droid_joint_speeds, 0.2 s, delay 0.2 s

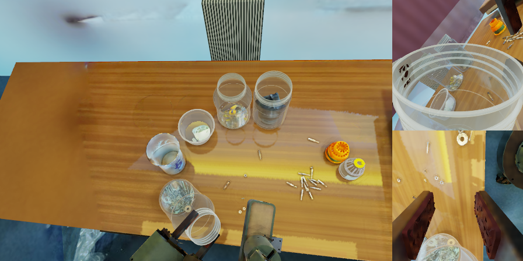R joints 128 -125 45 78 1 -117 -31, 358 -36 129, 19 8 -98, -98 6 -19, 30. L joints -49 -101 142 -117 69 9 17, 354 64 167, 84 -53 -6, -39 -54 -74, 71. Camera 325 -27 800, 36 21 -91, 16 -97 -16

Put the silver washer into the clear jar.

[0.09, -0.03, 0.47, -0.52, -0.11, 0.07, 0.79, 0.64, 0.00, 0.00, 0.00, 0.00, 0.00, 0.00, 0.00, 0.33]
